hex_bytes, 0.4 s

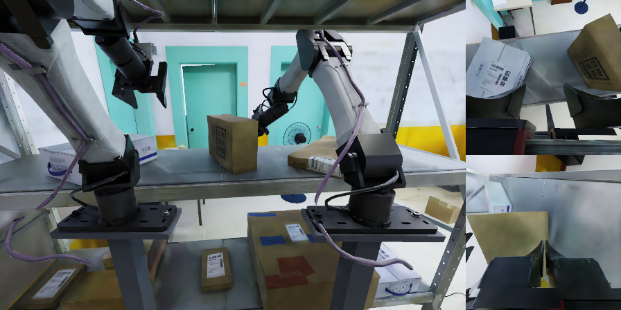R 52 171 779, -77 59 24, 64 73 25, 3. L -249 20 591, 5 58 81, 100 -1 -6, 87. Camera 241, 0 30 95, 100 1 0

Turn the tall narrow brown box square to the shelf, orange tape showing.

8E083E9858DA741867F8E800800800800800800000
